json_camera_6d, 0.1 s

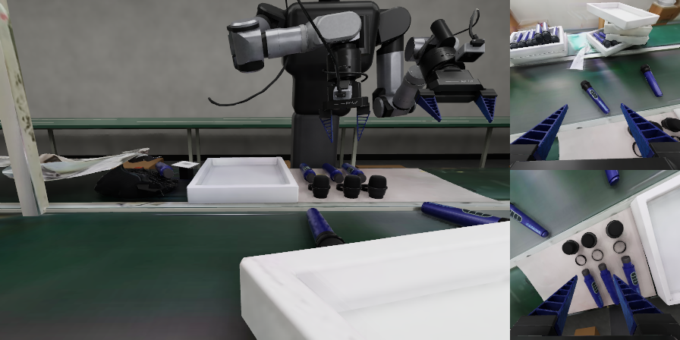R 255 -90 764, 6 99 9, -92 2 39, 70. L 476 -119 610, -12 78 -61, -99 -4 14, 103. Camera 262, 0 -97 -26
{"right": {"position": [0.255, -0.090, 0.764], "rotation": [-0.387, 0.111, -0.915, -0.920, 0.020, 0.391], "gripper": 0.070}, "left": {"position": [0.476, -0.119, 0.610], "rotation": [-0.083, -0.621, -0.779, -0.989, -0.044, 0.141], "gripper": 0.103}}

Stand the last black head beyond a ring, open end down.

{"right": {"position": [0.249, -0.100, 0.768], "rotation": [-0.224, 0.117, -0.968, -0.974, 0.002, 0.226], "gripper": 0.070}, "left": {"position": [0.476, -0.119, 0.610], "rotation": [-0.083, -0.621, -0.779, -0.989, -0.044, 0.141], "gripper": 0.103}}
